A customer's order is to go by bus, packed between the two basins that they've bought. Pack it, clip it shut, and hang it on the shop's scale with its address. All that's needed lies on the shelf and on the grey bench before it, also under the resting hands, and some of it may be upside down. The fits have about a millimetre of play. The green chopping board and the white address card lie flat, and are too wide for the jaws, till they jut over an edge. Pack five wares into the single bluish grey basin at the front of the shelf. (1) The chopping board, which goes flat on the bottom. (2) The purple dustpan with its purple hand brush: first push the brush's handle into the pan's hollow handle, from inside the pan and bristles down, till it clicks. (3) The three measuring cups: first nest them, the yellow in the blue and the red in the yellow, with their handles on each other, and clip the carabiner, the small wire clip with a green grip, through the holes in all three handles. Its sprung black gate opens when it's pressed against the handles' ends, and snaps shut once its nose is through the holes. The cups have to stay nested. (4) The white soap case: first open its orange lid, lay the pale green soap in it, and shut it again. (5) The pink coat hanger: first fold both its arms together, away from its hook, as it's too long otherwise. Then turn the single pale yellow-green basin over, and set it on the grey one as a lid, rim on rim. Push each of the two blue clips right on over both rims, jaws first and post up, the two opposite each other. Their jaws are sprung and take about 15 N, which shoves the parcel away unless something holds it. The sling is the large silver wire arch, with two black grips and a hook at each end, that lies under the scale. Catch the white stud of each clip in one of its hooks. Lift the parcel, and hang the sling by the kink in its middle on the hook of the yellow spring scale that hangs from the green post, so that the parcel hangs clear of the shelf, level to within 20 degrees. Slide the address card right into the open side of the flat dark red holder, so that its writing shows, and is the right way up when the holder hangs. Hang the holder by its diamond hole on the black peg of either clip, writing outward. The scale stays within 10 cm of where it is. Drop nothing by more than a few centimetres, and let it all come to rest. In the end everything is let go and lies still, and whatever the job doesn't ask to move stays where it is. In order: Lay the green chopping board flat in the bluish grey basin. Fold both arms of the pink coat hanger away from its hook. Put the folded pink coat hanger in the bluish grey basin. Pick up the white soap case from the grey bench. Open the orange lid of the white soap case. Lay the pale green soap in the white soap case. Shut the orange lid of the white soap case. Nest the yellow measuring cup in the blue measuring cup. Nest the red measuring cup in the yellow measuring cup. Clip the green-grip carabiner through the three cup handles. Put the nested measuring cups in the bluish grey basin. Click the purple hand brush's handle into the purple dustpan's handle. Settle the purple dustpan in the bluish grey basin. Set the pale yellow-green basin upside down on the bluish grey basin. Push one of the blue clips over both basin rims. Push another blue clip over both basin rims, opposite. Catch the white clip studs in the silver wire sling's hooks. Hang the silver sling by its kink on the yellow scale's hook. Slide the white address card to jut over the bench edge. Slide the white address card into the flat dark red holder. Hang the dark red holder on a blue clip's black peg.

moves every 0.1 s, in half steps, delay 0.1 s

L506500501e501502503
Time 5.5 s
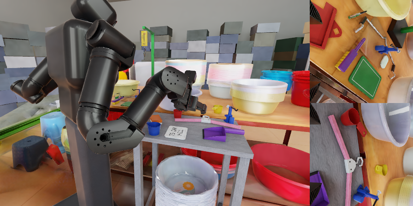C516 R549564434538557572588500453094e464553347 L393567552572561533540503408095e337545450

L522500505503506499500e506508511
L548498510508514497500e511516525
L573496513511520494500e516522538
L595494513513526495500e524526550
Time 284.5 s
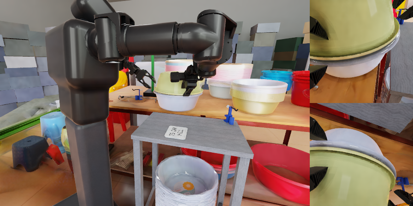C516 R547550492491564576492423563048e537489365 L499550544576564486437577511047e371500539

R511494490 L488498503
R511494490 L488498501
R511496490 L488498503
R511496490 L489496504
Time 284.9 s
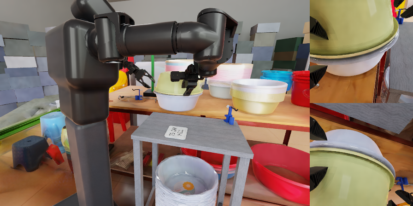C516 R547550490491564576492423563048e537488363 L497550544576564486437577511047e369499538

R511496490 L489496504
R511494490 L489496504
R511494490 L489496504
R510496491 L490494502
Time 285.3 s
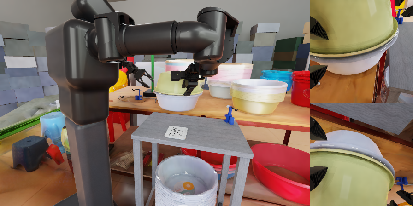C516 R547549489491564576492423564048e537488362 L496549545575564486437577510047e368499538

R511496490 L490494502
R511496490 L491494505
R511496490 L491496505
R510496491 L489494504
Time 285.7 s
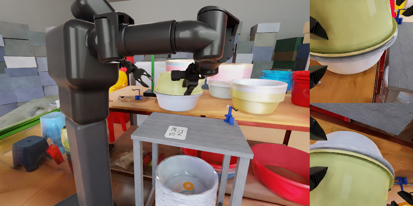C516 R547548487491564576492423564048e536488361 L495548545575564486437577511047e367499538

R512496492 L489496504
R511496494 L494498504
R511498496 L497498503
R510500498 L497498503
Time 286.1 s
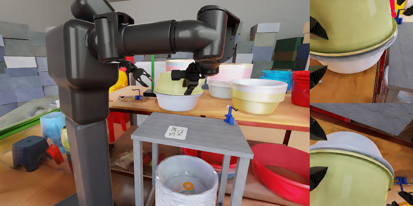C516 R547548487491564576492423563048e536488360 L494548545575564486437577510047e366498538

R511500496 L497498503
R511500496 L497500503
R511500496 L497500503
R511500496
R511500496
R511500496
R507500499
R504500500
hold
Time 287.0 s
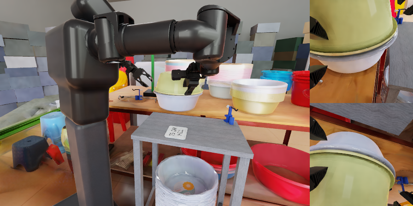C516 R548547486491564576493423564048e536488359 L493548545575564486437577511047e365498538

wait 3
R511504496502506505500 L492506508508498501500
R517508490504510511500 L484512512515498505500
R520516485506512511500 L481516513515500505500
R518516484505510513500 L481516513515500505500
R511514490502506510500 L486512511510500502500
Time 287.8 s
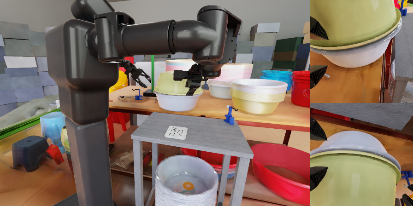C516 R552548484492560579504421561048e535489358 L490551548574568495434573519047e363498537

R513512490503508508500 L487512510510500502500
R514512489506510511500 L483516514515498505500
R517516486505512513500 L481518513515498506500
R517516486505512513500 L480518511515500506500
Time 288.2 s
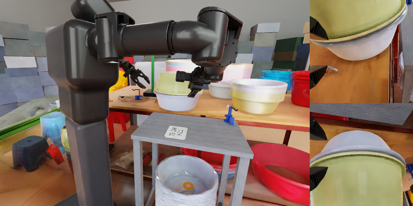C516 R555550483493557582513419557048e534490356 L487553551572570502432569526047e360497536

R512512488503508508500 L484514511511500505500
R512514488503508508500 L484514511509500504496
R514512489506510511500 L483516514514498504500
R518516484505510513500 L480518515515498505500
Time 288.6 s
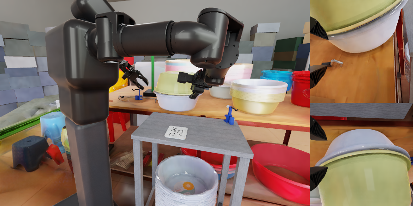C516 R558551481495553585523418553048e534491355 L483555554570571509430564533045e358497536

R515516485503510512500 L478520510515500506500
R512514488503508508500 L483516508509500504500
R512512488505508509500 L483516508509500504500
R515512487504510511500 L481520513514500504500
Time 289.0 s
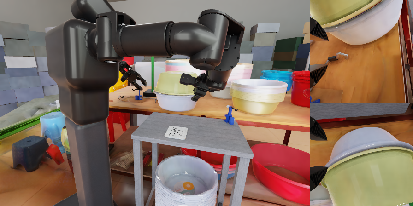C516 R561553479496549587532418548048e533492353 L480558557568572516429558539044e356497535

R515516485503512512500 L478522514515498506500
R515514485505512513500 L479522513515498506500
R512514488503508508500 L486516507509500504500
R512514488503508508496 L483518508509500504493
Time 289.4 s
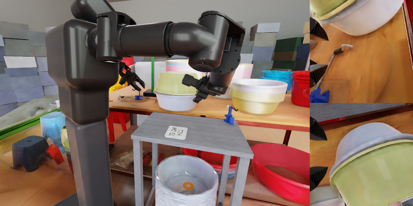C516 R564555476500547588542420543048e533493352 L476561560565572524427552544044e354497534

R514512489506510511500 L479518513514500504493
R516516483506510511500 L476522514515500506495
R516516483504510511500 L477520512515498506500
R512514488502508510500 L483516508509498504500
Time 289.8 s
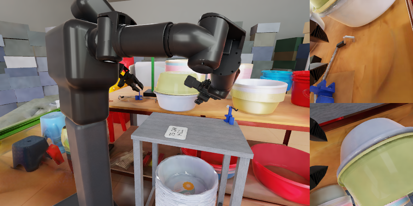C516 R567557474502543590551422536044e532494352 L472563564563571533425543550038e352497533

R509512489505508509500 L483518508509500504500
R513512486506510511500 L481518513514500504500
R514516484503512512500 L477522512515500506500
R515516485504512511500 L477522512515500506500
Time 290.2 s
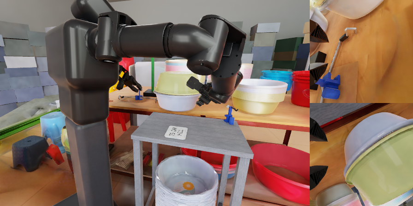C516 R570558472506540592559425529044e532495351 L469566566561569540424536554038e350497532

R509512489503508508500 L483516508509498504500
R510514487503508508500 L482518507509498504500
R515512487506510511500 L482518512514500504500
R515516485506512511500 L476522514513500506500
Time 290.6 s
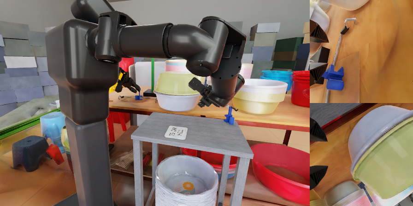C516 R573560470509537593566428522044e531496351 L466568569559566547423528557038e349498531

R515516485504512511500 L477522512513498506500
R507514488502508510500 L481518509511498505500
R509512489505508509494 L482520505511500505500
R513512486507510510494 L479518513513500506500
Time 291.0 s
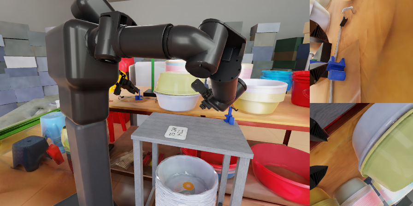C516 R576561468514534593572432514043e531497350 L462570572557563554422520559038e348498531

R514518484504510511500 L475522511513500506500
R513516486503510512500 L476520514514498504500
R509512491503508508500 L481520509509498504500
R509512491505508509500 L481518509511500505500
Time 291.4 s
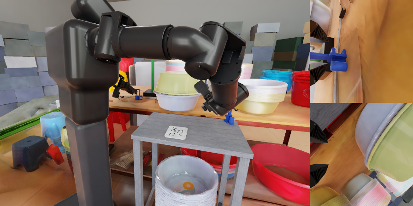C516 R579563465518532593577437506039e531498350 L458573575555559559421512561038e347499530

R512514488506510511500 L478518514515500506500
R514516484504512511500 L474524515513498506500
R513516486504512511500 L475522513513498506500
R507512488503508508500 L479518508511498505500
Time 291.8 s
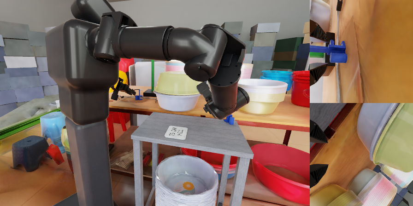C516 R582565463524529593582443497039e531499350 L454576578553554566421502561038e347500530

R510514487504510511500 L490512502
R516516483507514514500 L496508500
R517520481507514514500 L498506499
R511516485505510509500 L498506499
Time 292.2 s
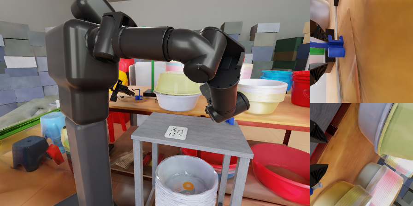C516 R585567460529527592586451487039e531500351 L453576579552552568421500561038e346501530

R510516487505510509500 L498506499
R515518485507514514500 L501504498
R517520481506514516500 L501504498
R511516485504510511500 L501504498
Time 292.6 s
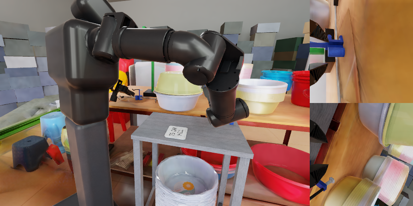C516 R589569457535525590588460477039e531502351 L453577579552552568421500561038e346501530

R510516487505510509500 L500504500
R515516485508514512500 L501504498
R517520481507514514500
R511516485504510511500
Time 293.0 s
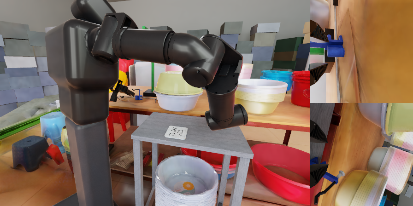C516 R593571454542524588589469466039e530503352 L453577579552552568421500561038e347501530

R510516487504510511500
R513516486508512512500
R514518484508512512500
R511518485504512511500
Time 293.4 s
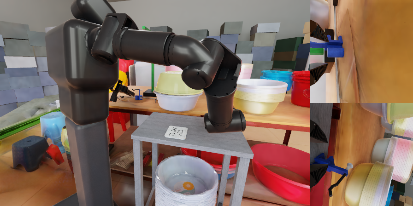C516 R596574451547523585588478458039e530505352 L453577579552553567421500561038e347501530

R509514489505510509500
R509510491505510509500
R509512491505508509500
R509510491506508507500
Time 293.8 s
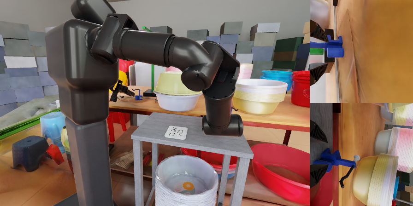C516 R598576449552524582586485450039e530506353 L453577579552553567421500561038e347501530

R506510492504506506500
R508508492502506505500
R504506495503504503500
R504506495503504503500
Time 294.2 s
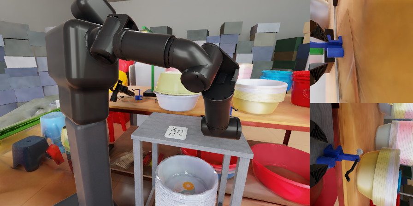C516 R600578448554523581584490447039e530507353 L453577579552553567421500561038e347501530

R505508493502506505500
R504506495503504503500
R502506496503504503500
R502506495502504505500
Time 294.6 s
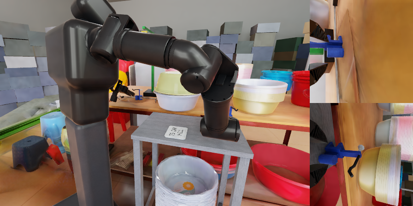C516 R601579447556523579582493444039e530508353 L453577579552553567421500561038e347501530

R504504495503504503500
R502506495501504503500
R502508495501504503500
R504506495503504503500
